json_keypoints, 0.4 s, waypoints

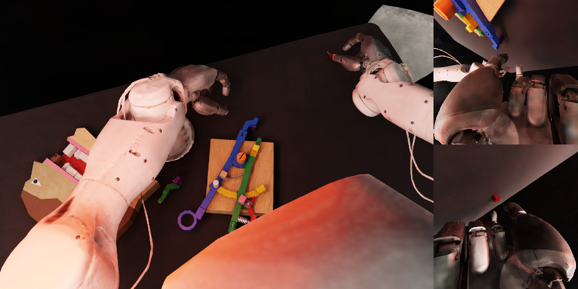R 588 -458 39, 61 18 -77, -29 96 0, 25, tips -52 -76 196, -48 -108 196, -28 -77 96, -8 -81 89, 9 -88 81. L 542 -100 93, -17 -47 -87, 95 -32 -1, 28, tips -53 74 195, -51 111 195, -29 79 95, -10 81 92, 9 87 82. Camera 186 62 801, 34 -14 -93, -37 -93 0
{"right": {"points": [514.6, -480.3, 131.6, 594.7, -479.5, 39.5, 581.7, -436.9, 39.3], "thumb": [-52.0, -75.7, 196.3], "index": [-48.3, -107.9, 196.4], "middle": [-28.1, -76.8, 96.2], "ring": [-8.0, -81.2, 89.4], "little": [9.5, -88.5, 80.7]}, "left": {"points": [562.1, -43.9, 196.7, 565.1, -108.3, 92.6, 519.2, -92.6, 92.9], "thumb": [-53.5, 73.8, 194.9], "index": [-51.1, 111.1, 194.9], "middle": [-28.7, 78.7, 95.4], "ring": [-9.7, 80.8, 91.6], "little": [8.8, 87.5, 81.6]}}

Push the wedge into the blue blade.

{"right": {"points": [524.2, -472.6, 104.2, 605.4, -473.9, 12.8, 591.3, -428.9, 11.8], "thumb": [-51.9, -76.0, 196.2], "index": [-48.2, -107.6, 196.3], "middle": [-28.0, -76.6, 96.3]}, "left": {"points": [562.1, -44.0, 196.8, 565.7, -108.6, 92.7, 518.6, -92.4, 93.0], "thumb": [-53.5, 74.1, 194.8], "index": [-50.9, 110.7, 194.8], "middle": [-28.7, 78.7, 95.3]}}
